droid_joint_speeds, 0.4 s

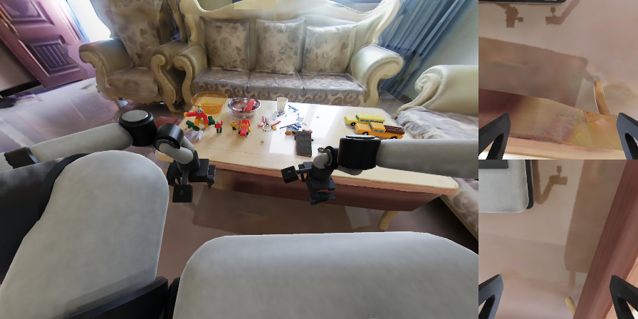R joints -55 74 -75 -142 -7 58 -59, 344 -184 94, -1 -1 -100, 100 0 -1, 89. L joints -17 83 -15 -142 -20 -48 -86, 349 197 130, -1 4 -100, -2 100 4, 89. Torso joints 280. Base. Camera 65 61 538, 70 -2 -72, -2 -100 0

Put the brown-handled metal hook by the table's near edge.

[0.00, 0.00, 0.00, 0.00, 0.00, 0.00, 0.00, 0.01, 0.00, 0.00, 0.00, 0.00, 0.00, 0.00, 0.00, 0.01, 0.000, 0.048, -0.007, 0.000]
